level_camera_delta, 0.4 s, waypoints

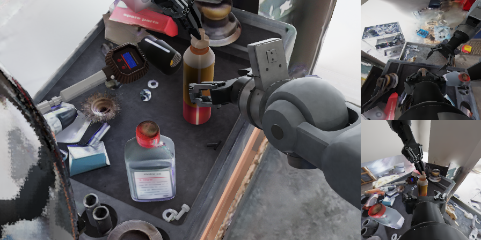R 62 622 583, -29 57 76, 93 0 36, 91. L 35 570 646, 48 86 -16, -32 0 -95, 13. Camera 790, 0 79 62, 100 0 0

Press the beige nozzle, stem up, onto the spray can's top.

R500500500500500500501 L499511500500500501487
